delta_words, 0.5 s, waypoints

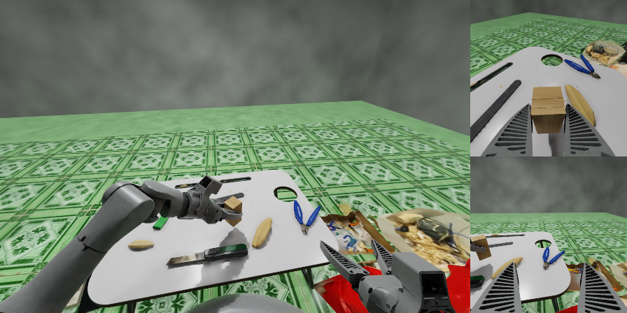R 287 438 305, 0 34 94, 100 -3 1, 119. L -10 528 512, 56 64 52, 68 0 -74, 63. Base. Camera 634, 0 50 87, 100 0 0

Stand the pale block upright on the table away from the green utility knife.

R right 0 close 1 L left 172 down 1 away 79 ccw 19 close 6 B500500500
